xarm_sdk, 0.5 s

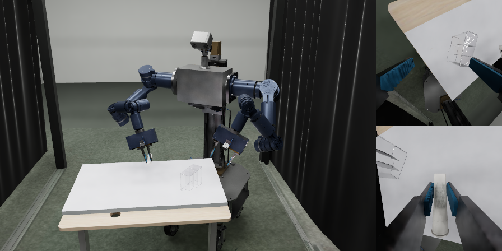R 504 -143 110, 16 41 -90, 41 -86 -31, 20. L 472 262 187, 17 -37 -92, 2 -93 37, 92. Base. Camera 1899 774 918, -85 -41 -34, -44 90 0
right.set_servo_cartesian([503.8, -143.3, 110.1, -160.9, -17.8, 19.7])
right.set_gripper_position(187)
left.set_servo_cartesian([472.4, 261.9, 186.9, 157.8, -8.4, 4.8])
left.set_gripper_position(849)
base.move(0.0, 0.0, 0.0)

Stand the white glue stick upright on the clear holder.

right.set_servo_cartesian([500.4, -92.6, 163.1, -148.4, 3.1, -5.7])
right.set_gripper_position(0)
left.set_servo_cartesian([473.1, 262.5, 187.0, 157.8, -8.5, 4.8])
left.set_gripper_position(850)
base.move(0.0, 0.1, 0.0)
